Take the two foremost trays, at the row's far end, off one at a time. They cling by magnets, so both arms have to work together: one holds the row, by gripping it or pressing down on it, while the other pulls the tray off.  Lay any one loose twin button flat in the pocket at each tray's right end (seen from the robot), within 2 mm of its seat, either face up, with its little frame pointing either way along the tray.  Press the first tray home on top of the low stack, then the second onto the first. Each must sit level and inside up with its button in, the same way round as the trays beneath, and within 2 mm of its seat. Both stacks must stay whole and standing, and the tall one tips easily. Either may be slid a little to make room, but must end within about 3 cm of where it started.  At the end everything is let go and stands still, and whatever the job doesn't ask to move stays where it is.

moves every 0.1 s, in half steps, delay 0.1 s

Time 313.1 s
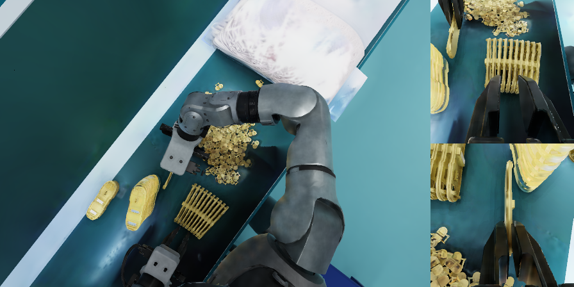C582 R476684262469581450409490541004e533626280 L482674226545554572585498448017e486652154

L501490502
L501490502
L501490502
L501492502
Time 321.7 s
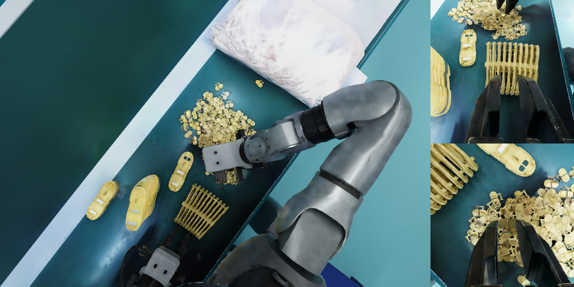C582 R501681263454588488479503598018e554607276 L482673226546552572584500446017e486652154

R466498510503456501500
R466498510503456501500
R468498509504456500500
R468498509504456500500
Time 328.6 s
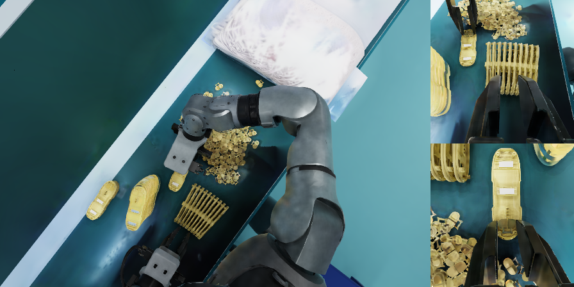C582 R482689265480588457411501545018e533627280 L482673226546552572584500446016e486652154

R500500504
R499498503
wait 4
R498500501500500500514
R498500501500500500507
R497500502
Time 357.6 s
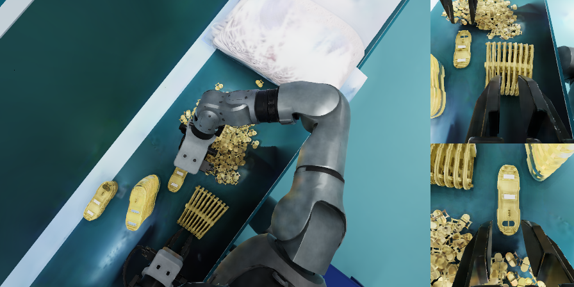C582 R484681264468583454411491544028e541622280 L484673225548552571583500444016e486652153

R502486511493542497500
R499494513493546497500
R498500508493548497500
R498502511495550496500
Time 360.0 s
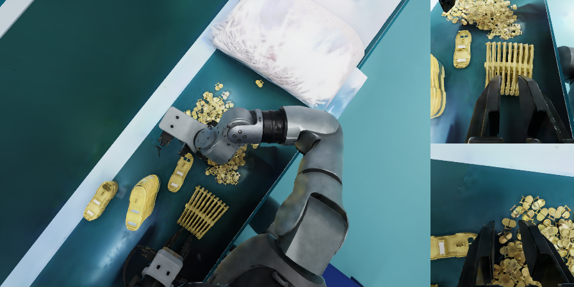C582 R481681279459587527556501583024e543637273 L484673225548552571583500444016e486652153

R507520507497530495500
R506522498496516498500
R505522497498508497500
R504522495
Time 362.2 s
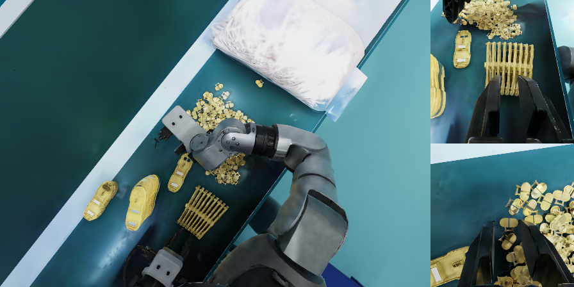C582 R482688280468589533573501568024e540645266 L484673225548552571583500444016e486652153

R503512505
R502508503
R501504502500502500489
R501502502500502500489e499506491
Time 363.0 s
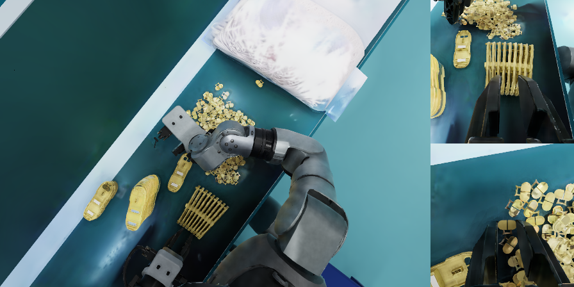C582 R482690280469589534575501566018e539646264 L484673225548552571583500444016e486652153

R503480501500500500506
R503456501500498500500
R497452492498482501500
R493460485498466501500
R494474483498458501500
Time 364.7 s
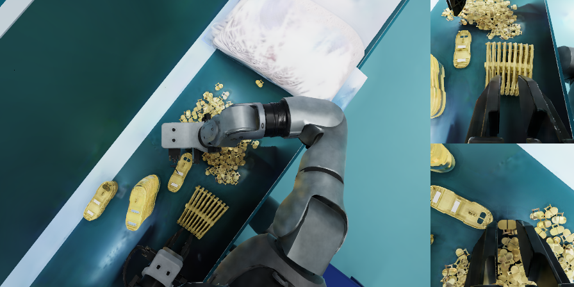C582 R483681273455589497498502600018e543630276 L484673225548552571583500444016e486652153

R494498487501454502500
R496498486499454503500
R496498490502456503500
R496498490502456503500
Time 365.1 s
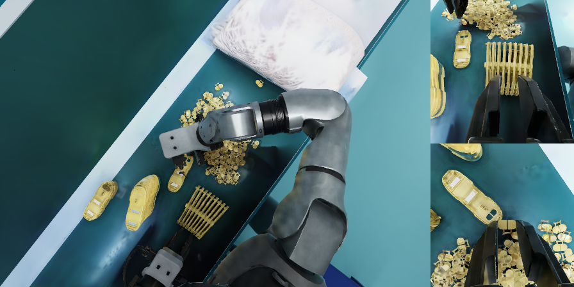C582 R482681270457589484470503595018e542625279 L484673225548552571583500444016e486652153

R496498490501454502500
R497498492501454502500
R498500494503456501500
R498500494504456502500
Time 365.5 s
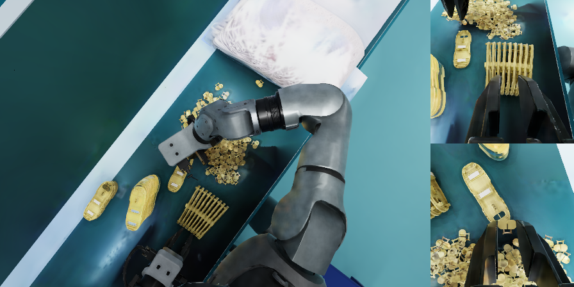C582 R482681267462588471445503583018e541623280 L484673225548552571583500444016e486652153

R497500495504456502500
R497502492502454503500
R496502493501454502500
R496506490501456502500
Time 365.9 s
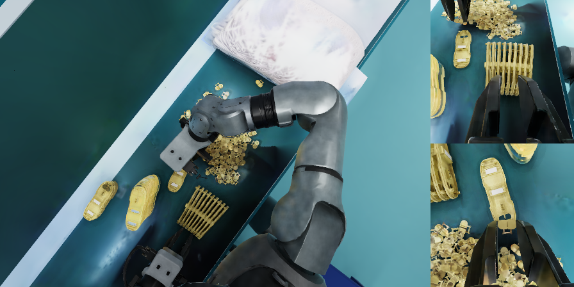C582 R483682265471588463424503565018e538622281 L484673225548552571583500444016e486652153

R496508493501458502500
R496512498501474502500
R494514502502486503500
R495514503
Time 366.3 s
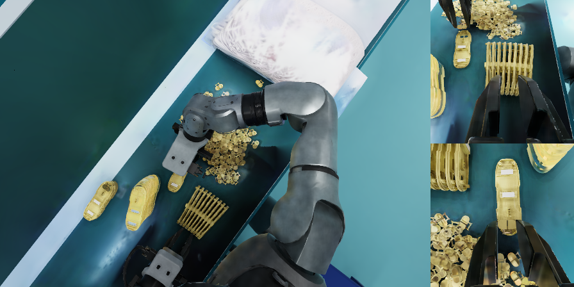C582 R483684264479588457412503548018e535624281 L484673225548552571583500444016e486652153

R495514503
R495512503
R492508503
R492502503
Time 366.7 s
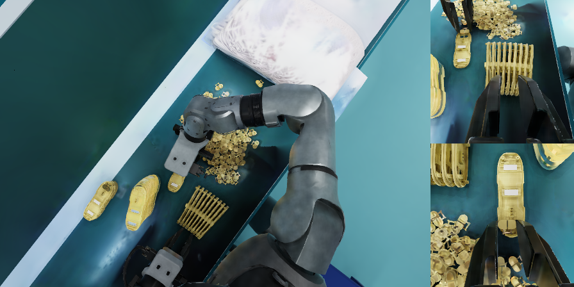C582 R483687264480588457411503546018e535625280 L484673225548552571583500444016e486652153

R492500503
R495498503
R495498503
R494496502
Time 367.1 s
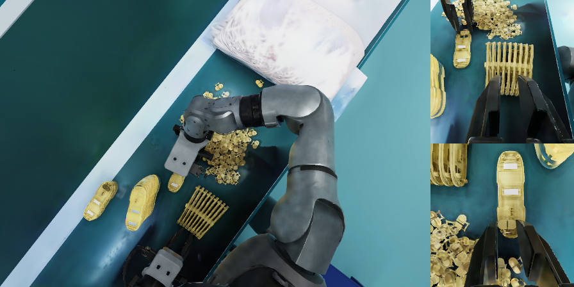C582 R483687264480588457411503546018e534626280 L484673225548552571583500444016e486652153

R493496504
R493496504
R495496503
R494496502
R496498500
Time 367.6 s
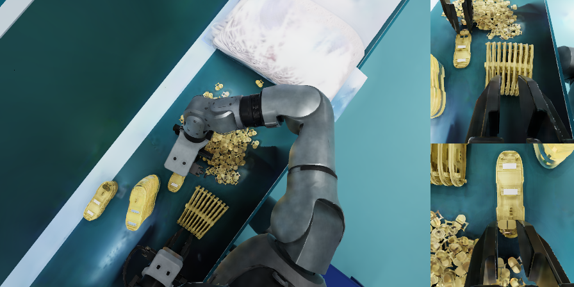C582 R483687264479588457412502547018e534626280 L484673225548552571583500444016e486652153

hold
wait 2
R497502502500496500500
R495504503500492500500
R498508504500494500500
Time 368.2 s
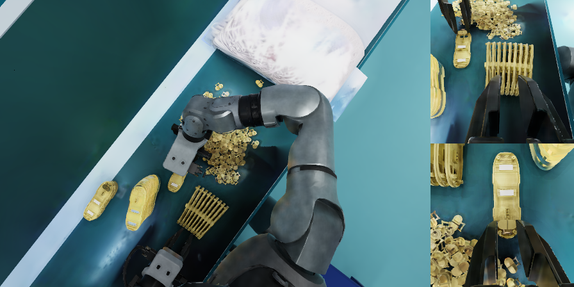C582 R481687264478588457411501546018e534626280 L484673225548552571583500444016e486652153

R503512501
R506510498
R506508498
R506504498
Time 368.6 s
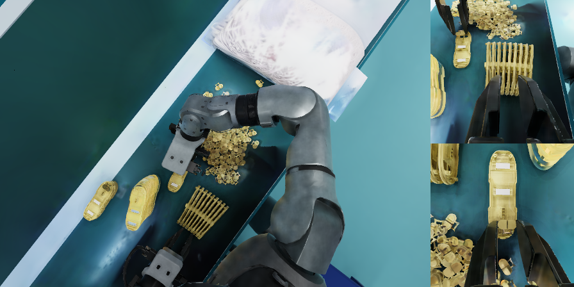C582 R481688265479588457410500544018e533626280 L484673225548552571583500444016e486652153

R508506497
R507504496
R508504497
R505504497
R505502497
R503502498
R503502498
R503502498
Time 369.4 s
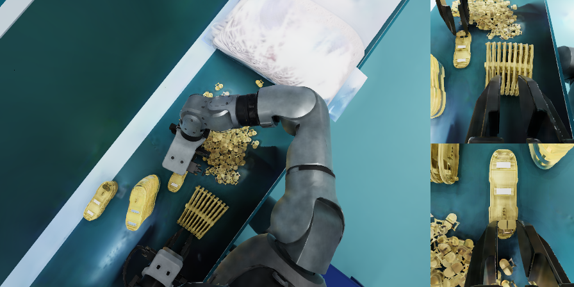C582 R481688265479588457410500544018e533626280 L484673225548552571583500444016e486652153

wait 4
R506504498499502498500
R508504497499504498500
R508504497
R508504497
R509504499
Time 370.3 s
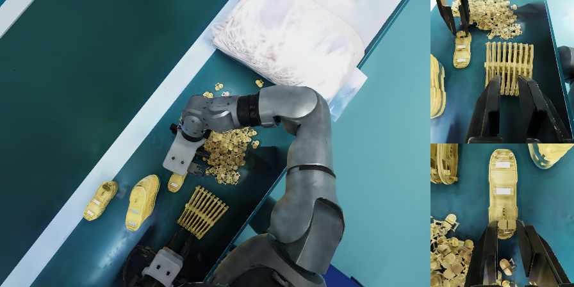C582 R481688265478588458411499545018e533626280 L484673225548552571583500444016e486652153

R507504500
R507504500
R507504500
R506504498
R506504498
R506504498
R506504498
R504504500
R504502500
R506504498
R504504500
R504502500
R504502500
R504502500
R506504498
R511504498
R511504498
R508504497
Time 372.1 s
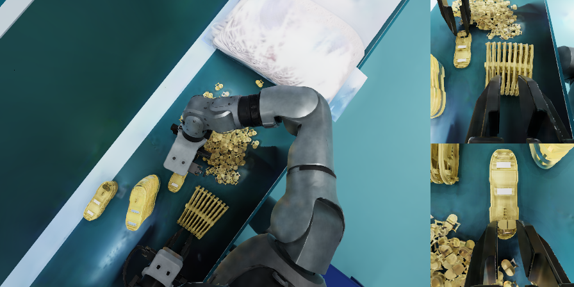C582 R481688264477588458411499545018e534626280 L484673225548552571583500444016e486652153

R506504498
R507504500
R507504500
R506504498
R507504500
R507504500
hold
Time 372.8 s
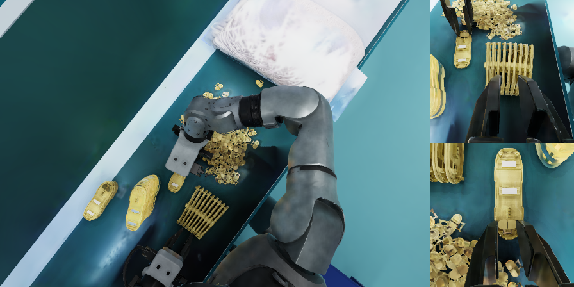C582 R482689264479588457411500545018e534627280 L484673225548552571583500444016e486652153

hold
R498500504
R497500507
R499500506
R498500504
R498500504
R498500504
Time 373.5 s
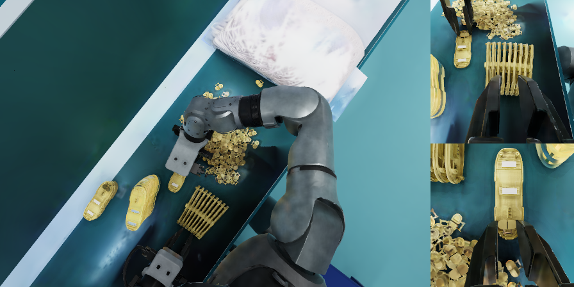C582 R482689264479588457410500545018e534627280 L484673225548552571583500444016e486652153

R498500504
R498500504
R498500504
R498498504
R498500504
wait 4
R496498505
R494498506501504502500
R494498506
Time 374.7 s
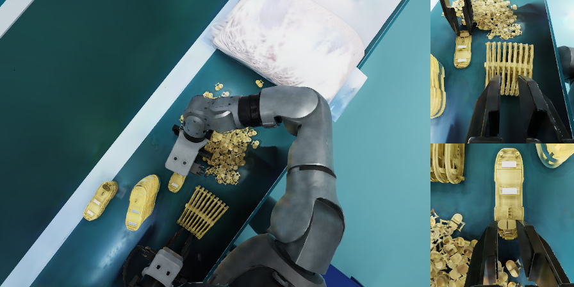C582 R482689264479587456410501545018e534627280 L484673225548552571583500444016e486652153

R494498506
R496498505
R496498505
R496498505
R496498505
R496498505
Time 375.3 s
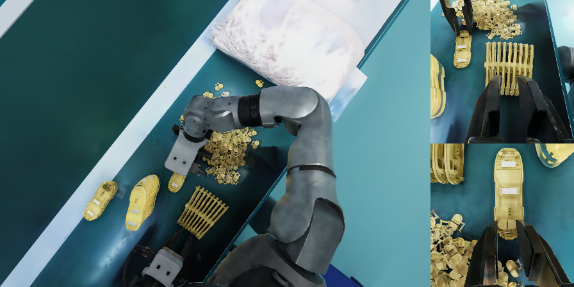C582 R482689264479587456411502545018e534627280 L484673225548552571583500444016e486652153

R498498504
R497498502
R497498502
R498500504
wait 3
R498498501
R498496501
R498496501
hold
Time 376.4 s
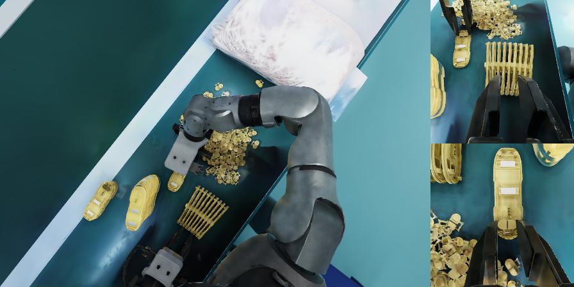C582 R482688264478587457411501546018e534627280 L484673225548552571583500444016e486652153

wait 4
R501498497
R501498497
R500498496
R500498496
hold
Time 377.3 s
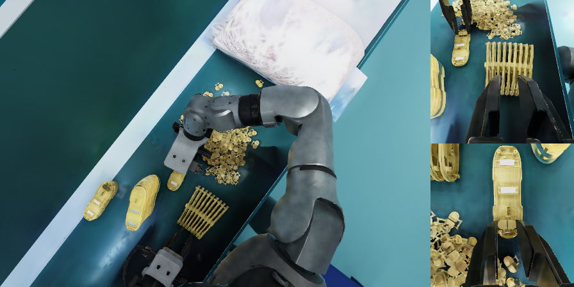C582 R482688265478588458412501547018e534626280 L484673225548552571583500444016e486652153

hold
hold
hold
hold
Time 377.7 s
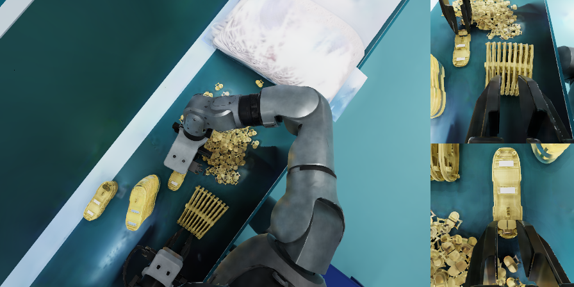C582 R482688265478588458412501547018e534626280 L484673225548552571583500444016e486652153

R499500498500498500514
R501500497500500500506
hold
hold
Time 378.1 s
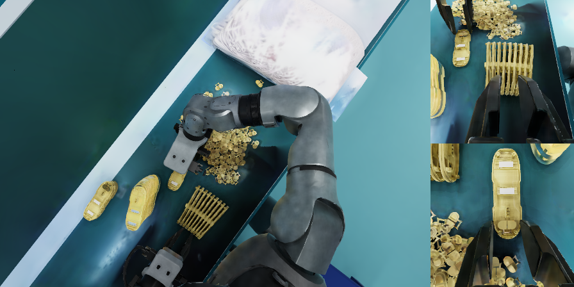C582 R482688265478588457412501547026e534626280 L484673225548552571583500444016e486652153

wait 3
R498502501
R495504503
R493502504
R490500504
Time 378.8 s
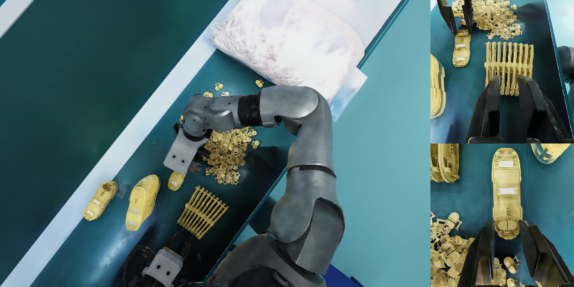C582 R482688265478588458412501548024e534626280 L484673225548552571583500444016e486652153

R493492500
R493486497
R485488491
R473492487
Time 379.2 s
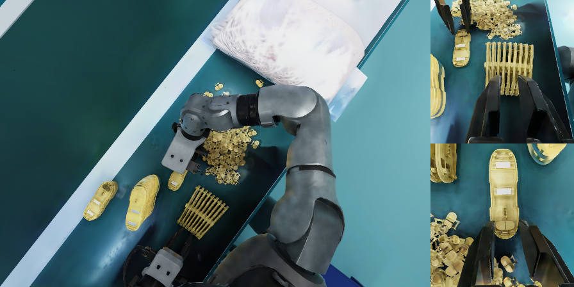C582 R481688265479588458412501547024e533626280 L484673225548552571583500444016e486652153

R475502490
R486512497
R498512508
R501504509
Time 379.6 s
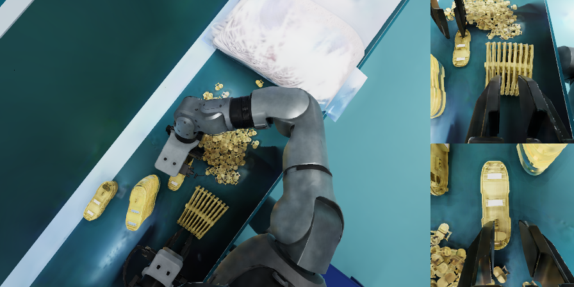C582 R478688264478588457412501548024e530627280 L484673225548552571583500444016e486652153

R502500511
R505500511
R504494510
R502486506
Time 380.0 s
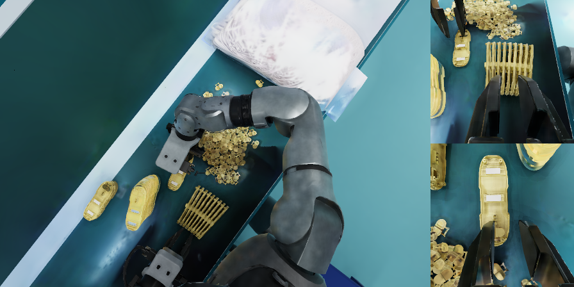C582 R478688265478588457412501547024e530628280 L484673225548552571583500444016e486652153

R504486495495498503500
R504488488492498505500
R505490482487498506500
R505492482488498508500
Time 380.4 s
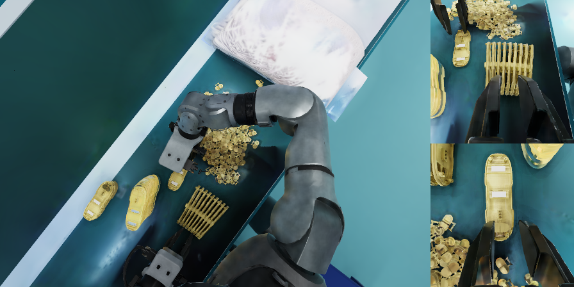C582 R480687265478587455411502546024e532627280 L484673225548552571583500444016e486652153

R503492486490500506500
R496492486485498510518
R489492483478498514518
R491496489483500511509
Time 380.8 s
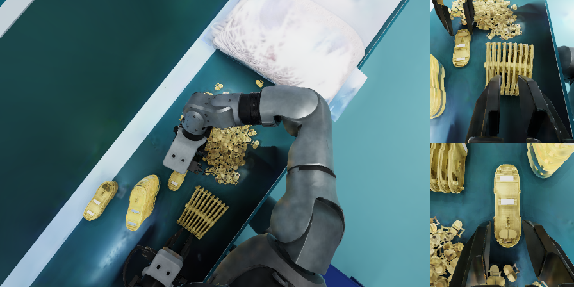C582 R481687263476582449411502545037e534627280 L484673225548552571583500444016e486652153

R494496494492500505500
R493496497
R495496496
R495496496
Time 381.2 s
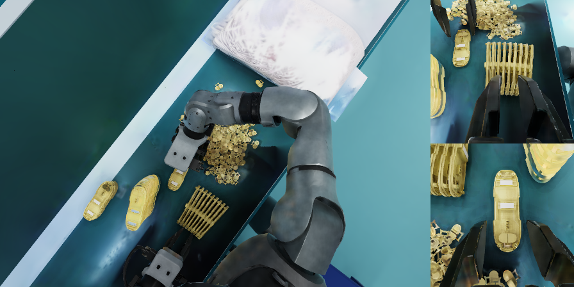C582 R480687262473579445411501545041e534628279 L484673225548552571583500444016e486652153

R495496496
R496496498
R496496498
R497498499
hold
